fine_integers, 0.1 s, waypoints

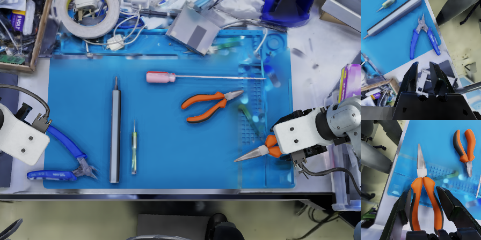R 265 -191 36, -16 50 -85, 95 31 1, 47. L 240 250 93, -13 -23 -97, -89 46 1, 21. Camera 141 5 847, 19 -1 -98, 4 -100 2
26478,-19139,3599,-15549,-21580,-4521,4728,24007,25035,9323,15063,-24825,1871,2127

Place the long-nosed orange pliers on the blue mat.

26068,-16319,3318,-17335,-20500,-4926,436,23964,24987,9296,15004,-24852,1866,2306
